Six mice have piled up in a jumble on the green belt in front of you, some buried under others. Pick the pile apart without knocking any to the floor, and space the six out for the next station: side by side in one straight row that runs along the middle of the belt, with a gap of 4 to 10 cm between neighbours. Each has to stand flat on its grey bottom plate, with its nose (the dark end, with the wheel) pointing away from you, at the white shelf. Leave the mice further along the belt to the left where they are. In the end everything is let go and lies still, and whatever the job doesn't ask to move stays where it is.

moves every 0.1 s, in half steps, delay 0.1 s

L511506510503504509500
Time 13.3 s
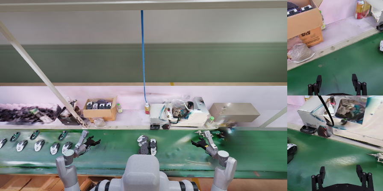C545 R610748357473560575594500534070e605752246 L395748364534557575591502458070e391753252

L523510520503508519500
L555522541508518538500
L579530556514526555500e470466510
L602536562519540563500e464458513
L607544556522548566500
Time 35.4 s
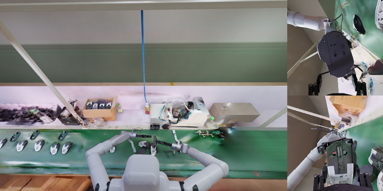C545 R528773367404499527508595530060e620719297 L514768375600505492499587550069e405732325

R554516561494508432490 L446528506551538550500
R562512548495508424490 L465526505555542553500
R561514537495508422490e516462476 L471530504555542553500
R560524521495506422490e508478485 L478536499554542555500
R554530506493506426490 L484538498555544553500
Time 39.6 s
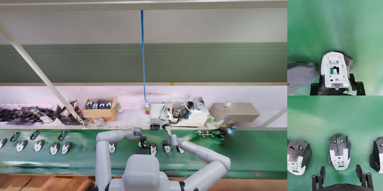C545 R557790363497597526600500509069e620708301 L500808374524597494523500597059e427701340

hold
R494500499500492500500 L500488498
R486500500498482500500 L500474498
R467500501498462498500 L486444500500486500490
R455500505498444498500 L472420500500474500490
R441500503496430499500 L451428501502448498490
R435498504496424497500 L437446501502428498490
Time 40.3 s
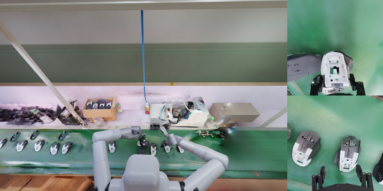C545 R548790363489597521588499548069e617708306 L495795374524597500502500600059e419699337

R429498503496422497500 L423470490500422498490
R425502501494422499500 L423478488500422498490
R425502499494422499500 L420492484498422498490
R425498501495414495500e432416575 L417496488500420498490e433508449
R420494504497402493500e411396584 L409506488500414498490e441490451
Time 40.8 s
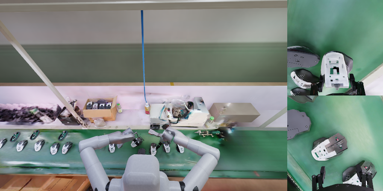C545 R530790363478597509544502590069e607706318 L477790372521597516439500579059e398704326

R424490507499394492500e395400581 L398508491500410502490e447492450
R430490510500394490500e388420572 L402518489500412502490
R436492511500404488500e390450560 L419524490500418500490
R436496511499416492500 L433536488500426500490
R434502506499420496500 L443544489500432500490
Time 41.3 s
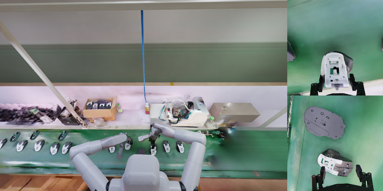C545 R514788364482598491469503595069e587692332 L457794371505596526402500520059e389705318

R441506505499422496500 L463552488498454500490
R443510504497422495500 L477554491498474500490
R449516502497430495500 L488544496498490500490
R456522497498440498500 L496534497
R471526494498462498500 L500522500
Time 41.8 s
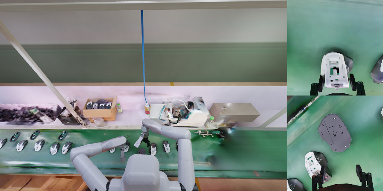C545 R499789365494598481416505554069e565692338 L450805370498596526400500490059e388709317

R485530494498482498500 L500516498
R497522495498494498500 L500508498
R500512498 L500506500
R502504500 L500504500500500500514
R504504499e492488499 L500502500500500500512
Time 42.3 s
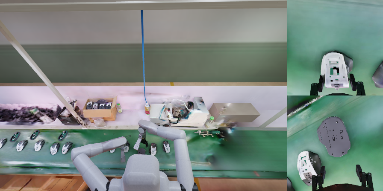C545 R496793364497598480410506543069e558695339 L450807370497597526400500491059e389710317

R504504499e492488499 L500502500502500500510
R506500503
Le503494505
Le503492505
hold
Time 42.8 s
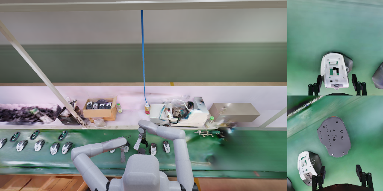C545 R496793364498598480410507543069e557694339 L449808370497596526400500490069e389710318

hold
hold
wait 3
R500512498 L501484496
R501522494 L501468492
R500546486502500500500 L502436486
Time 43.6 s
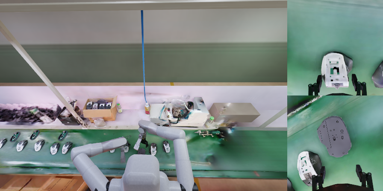C545 R496794364498598480410507543069e557695339 L450806369497596526400500490069e389708317

R501566480 L501414480
R501564478 L502426486
R501552482 L501448494
R498536490 L500476498
R499528492e504530501 L500490502e504478503
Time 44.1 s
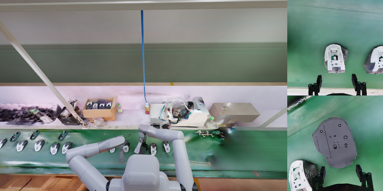C545 R496807361497598481410506543069e557701339 L450791365497596527400500490069e385703313

R499520496e506526501 Le505478505
R499516494 L498498502
R500508498
R500504500
R500504500500500500460 Le505482505
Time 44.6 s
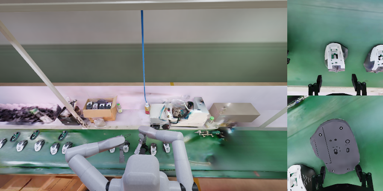C545 R496810360498598481410506543069e557704339 L450791365497596527400500490069e386700314

R500504500500500500460 Le507478505
R498502500500500500461 L495498503
R498502500500500500461 L498498502
R500502500500500500461
hold
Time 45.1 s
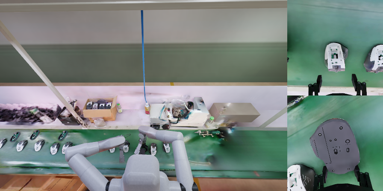C545 R496810360498598481410506543060e557704339 L450791365497596527400500490069e386698313

R500488500 L503498507498502490500
R500476500 L506494515497504479500
R495442505506502515490 L505484535498504457500
R492416511510504528490 L509476546497508437500
R495414521517506549490 L501466547495504424500
R490426529522508568490e658502461 L499462544494502420500
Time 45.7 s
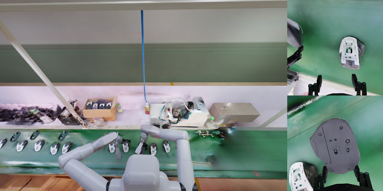C545 R493797362478597488411485544060e571700337 L456785372543588521410544499069e380702303

R494438529523512574490e660536447 L498458528492500418500
R490448529521512576490 L499458510492498416500e489544478
R490458529519510576490 L506466487490494416500e491550478
R491462533519512574490 L513476468488492417500
R491466535517512573490 L520490450487490427500
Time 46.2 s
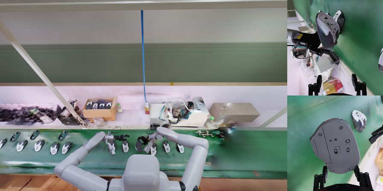C545 R488782371421560511447424538060e598708326 L461771373593532519468595495069e376711297

R489468535517510573490e522598461 L526500447489488436500
R491476531515510563490e504596470 L528508450492494462500
R492484523512510554490 L525516455492498485500
R494490513509506536490 L511504479499500494500
R493496505503502523490 L501504492
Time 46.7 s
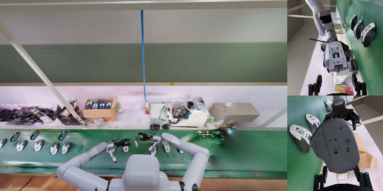C545 R485773379403513522493404527060e601725320 L466770364597503523499599490069e376716296

R495496503500500510490
hold
hold
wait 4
L516502504498498500500
L531502511496498497500
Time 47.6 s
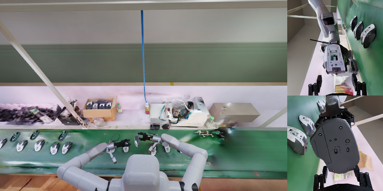C545 R485773379403506522500403526060e599728319 L467771364597503523499599489069e377717296

L553500512497500495500
L562502515497500495500
L553500510
L540500506
L524500504
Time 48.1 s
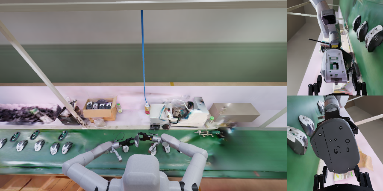C545 R485773379403506522500403526060e599728319 L478771367597501524502599487069e380719302

L518498503
L508498501
L504498501
L502498500500500500460
L504500503500500500460
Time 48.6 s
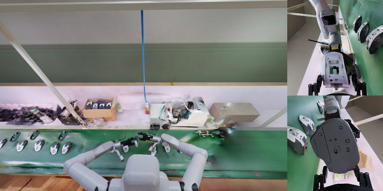C545 R485773379403506522500403526060e599728319 L481771367597501524502599487064e381720303

L502500502500500500462
L502498500500500500462
L502498500500500500462
hold
R500500498500500500514
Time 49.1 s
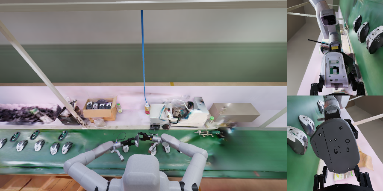C545 R485773379403506522500403526060e600728319 L481772368597501524502599487060e381720303

R500500498500500500511
R513498496500500500509 L488498496
R527500496 L473498494
R563502487500500488500 L478514497501500520490
R588506479500498476500 L492528501502502543490
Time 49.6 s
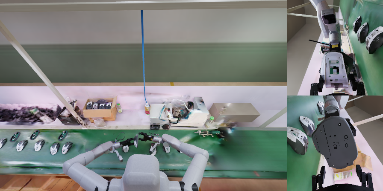C545 R488773377403507521499404527069e602726318 L479773367597504523499599486060e380719302

R592510479500494449500 L510526503505506563490
R578514479499490427500 L517532507507508578490
R566504480502488421500e533428483 L525528508508506582490
R562506479501486423500e513444494 L531530509508506582490e525488548
R556512478499488425500 L534534505506506584490e549498580
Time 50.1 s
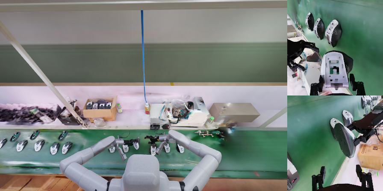C545 R507780370420559512446420527069e612711313 L480785368575563521438577488060e381711305

R552518479500486421500 L534540505506502584490
R542522478500484421500 L533542499506502582490
R536528479499484423500e429470566 L529544498506502582490
R527532482500486431500e419482567 L520550501504500565490
R514534486499488441500 L518550501503500545490
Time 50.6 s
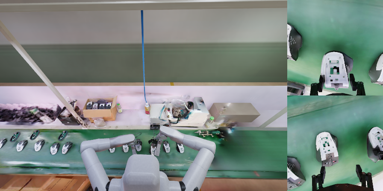C545 R521788362481598503404481519069e602700323 L484798369507597524401510489059e404710330

R509532495500492462500 L506544501503500523490
R502528498499494480500 L504538499501500508490
R506518503499498492500e474476512 L498526500e519484509
R504508501e481466507 L498520500e519474509
R507496509 L495506507
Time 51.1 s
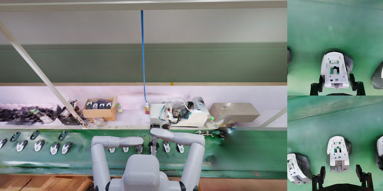C545 R522794361499600501401499515069e590698331 L485807368497597525401500489059e417710337

R505496509 L497502506
R503498505 L499500504500500500514
R503500505e490476502 L500500502500500500511e510478503
Re490476502 L498500502500500500510e510478503
R505496507 L495498505
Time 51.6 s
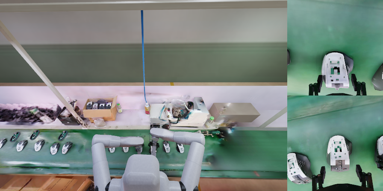C545 R523794361499600501401499515069e589694331 L485807368497597524401500489068e418707338

R501496504
hold
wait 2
R500516502 L501484496
R500530500 L501468492
R500552498 L502438486
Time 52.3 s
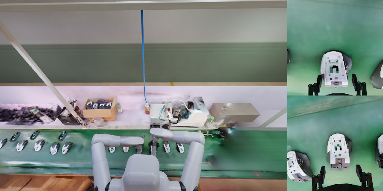C545 R523796362500600502401499515069e587694332 L485804368497597524401499489069e418703337

R500564498 L503414482
R501556496 L504426488e493436491
R501540496 L505448495e503440492
R500526498 L498474500
R502520498 L500490502
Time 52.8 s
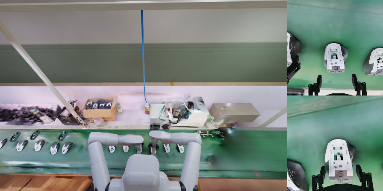C545 R522806362500600502401499515069e585699334 L486790365497597525401500489069e417693336

R502512498
R502506500 Le514470498
R500504500502502502460 Le516466498
R500504500502502502460 L497496506
R503504496500500500461
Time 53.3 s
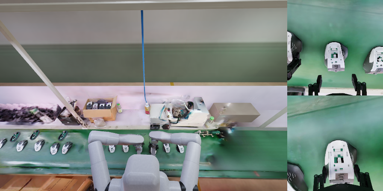C545 R522808362499600503401498516061e585700334 L485790365497597525401500489069e419689336

R503504496498500500461
R503504496498500500461
R502504498
R502504498
R503504496
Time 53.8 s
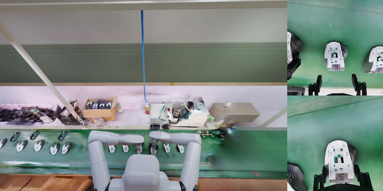C545 R522808362499600503401498515061e585700334 L485790365497597525401500489069e419689336

R503504496
R502504498
R502490498
R503474496
R498460514500486498490
R495454532500472498490
R494484542502466498490
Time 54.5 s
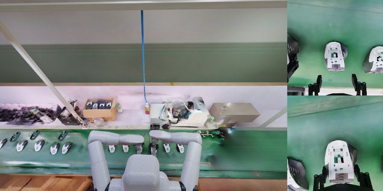C545 R522803362500600501400500508061e585698334 L485790365497597525401500489069e419689336

R493514544502464498490
R497530522498480498490
R499532504
R500524498
R500518498
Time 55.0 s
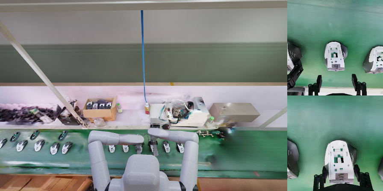C545 R521806368501600501401501490061e580699335 L485790365497597525401500489069e419689336

R500510500e504516499
R500506500e506512499
R500504498500502502514
R502504500500500500510
R502502500500500500508
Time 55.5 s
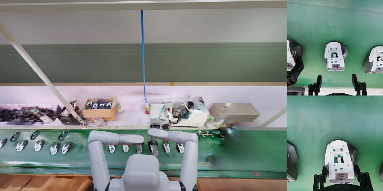C545 R521807368501600502401501490067e581701335 L485790365497597525401500489069e419689336

hold
hold
hold
R500488500
R500476500
R500440502
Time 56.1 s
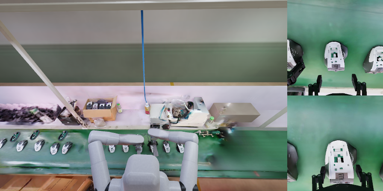C545 R521806368501600501400501490068e581699335 L485790365497597525401500489069e419689336

R502410502
R499398508
R499402508
R501428508
R501452508
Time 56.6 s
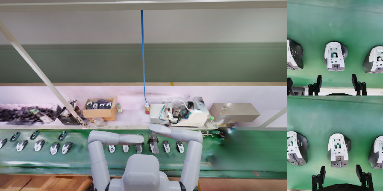C545 R521785368501600501400501490068e584690333 L485790365497597525401500489069e419689336

R502478502
R500490502
hold
hold
hold
